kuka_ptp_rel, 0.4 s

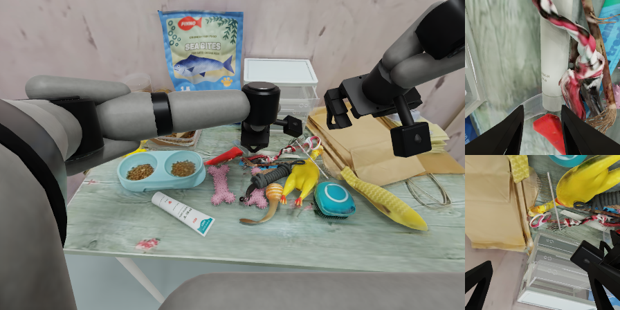R joints -88 73 -71 -124 -47 -52 -51, 421 -167 213, 42 -3 -91, -23 96 -14, 89. L joints -60 25 -70 -106 -16 65 -60, 523 6 49, 26 -2 -96, -96 8 -27, 34. Torso joints 480. Base. Camera 65 61 478, 70 0 -72, 0 -100 0

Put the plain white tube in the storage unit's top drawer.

L: PTP_REL {A1 2.65, A2 -0.90, A3 -0.64, A4 1.47, A5 -0.91, A6 -0.24, A7 1.95}
L: GRIP(34.0)
